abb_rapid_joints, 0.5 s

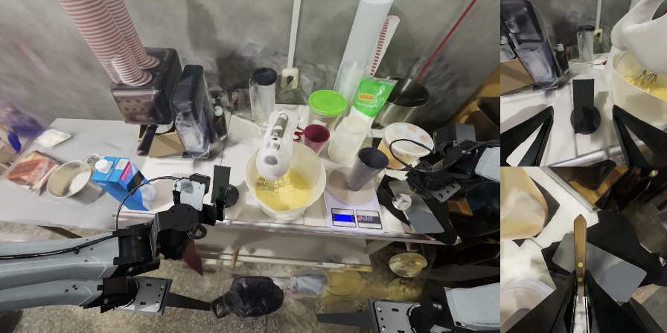R joints -9 93 58 -39 8 41, 330 -437 66, 26 -19 -95, -77 -63 -8, 14. L joints -61 65 19 20 -47 -19, 248 164 144, 94 -18 -30, -19 -98 -2, 85. Camera -19 9 626, 58 9 -81, 9 -100 -4
T_ROB_R: MoveAbsJ [-9.3,93.0,58.1,-38.5,8.4,41.1], vmax, fine, tool0;
T_ROB_R: g_MoveTo 13.9;
T_ROB_L: MoveAbsJ [-61.3,64.8,19.0,19.7,-47.4,-18.5], vmax, fine, tool0;
T_ROB_L: g_MoveTo 84.7;

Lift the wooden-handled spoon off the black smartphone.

T_ROB_R: MoveAbsJ [-8.1,91.6,55.3,-35.7,0.4,15.6], vmax, fine, tool0;
T_ROB_R: g_MoveTo 8.2;
T_ROB_L: g_MoveTo 85.2;
